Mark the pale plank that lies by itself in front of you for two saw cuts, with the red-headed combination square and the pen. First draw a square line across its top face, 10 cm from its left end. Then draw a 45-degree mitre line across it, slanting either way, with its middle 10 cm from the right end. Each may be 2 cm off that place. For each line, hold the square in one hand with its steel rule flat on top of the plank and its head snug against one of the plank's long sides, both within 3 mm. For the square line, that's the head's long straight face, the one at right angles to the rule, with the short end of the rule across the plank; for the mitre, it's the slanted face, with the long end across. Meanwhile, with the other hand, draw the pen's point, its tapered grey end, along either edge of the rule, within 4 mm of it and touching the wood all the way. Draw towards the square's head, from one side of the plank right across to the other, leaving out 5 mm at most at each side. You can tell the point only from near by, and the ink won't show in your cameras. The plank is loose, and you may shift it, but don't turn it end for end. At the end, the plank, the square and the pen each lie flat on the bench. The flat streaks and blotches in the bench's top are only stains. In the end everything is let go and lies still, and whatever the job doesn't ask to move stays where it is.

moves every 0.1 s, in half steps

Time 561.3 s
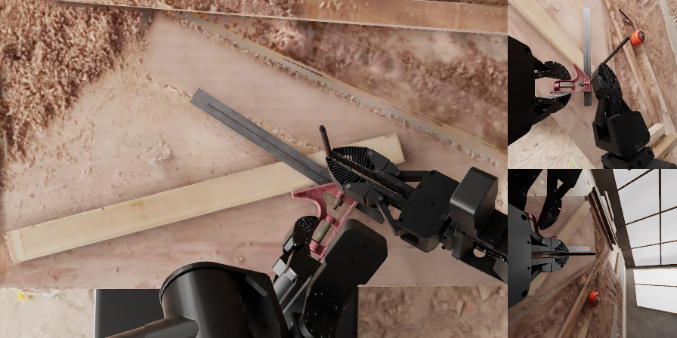C586 R532696263424544548559515579007e610608180 L532706237527586543584500446034e436628196

R513504491
R510504492
R508502492
R508504494
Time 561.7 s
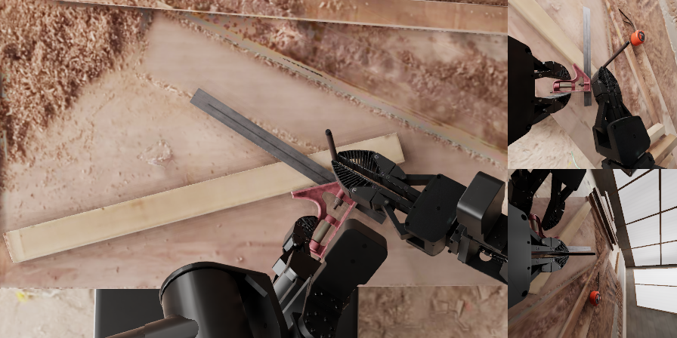C586 R534696261424544548559515579007e611607179 L532706237527586543584500446034e436628196

R503504497
R503502497
R502502499
R500504498
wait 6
R500500498
R502496499 L502498499
R504486501 L503494497
R507474506 L502490492
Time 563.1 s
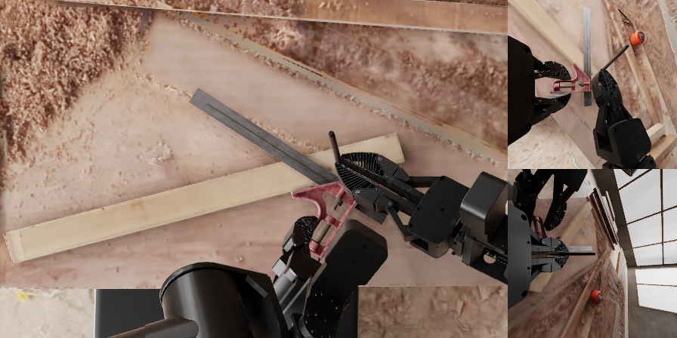C586 R535696261425546547559516579007e613605179 L532705237526586543585501447034e436628195

R509462514502498500494 L504482491
R516456520501496496494 L503476488
R524460518501490488494 L491474502498494500490
R528464513502486482494 L480476516498488500490
